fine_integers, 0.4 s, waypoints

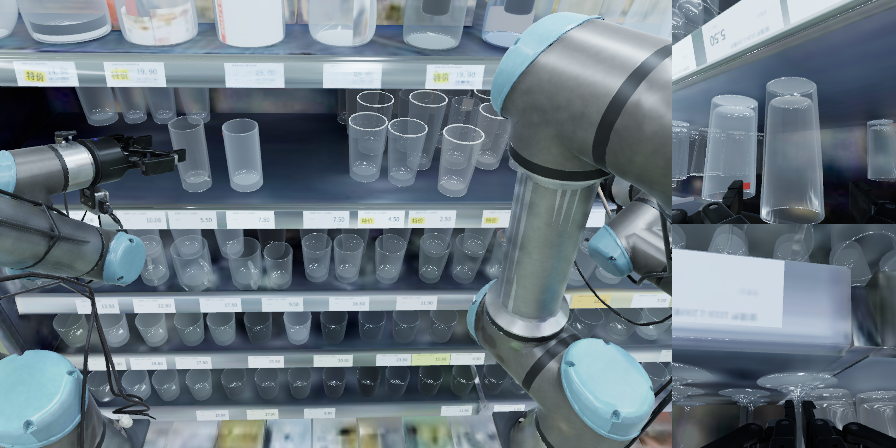R 481 -519 35, 90 13 -42, -14 99 0, 9. L 453 292 113, 79 -55 -26, 57 82 0, 87. Camera -339 7 557, 78 -4 -62, -3 -100 2
48088,-51888,3466,-1447,20054,921,867,45350,29198,11264,5569,17724,-4233,8693

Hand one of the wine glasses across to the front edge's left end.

48078,-51963,4758,-1441,20046,925,0,45044,29320,11348,5590,17718,-4235,8760
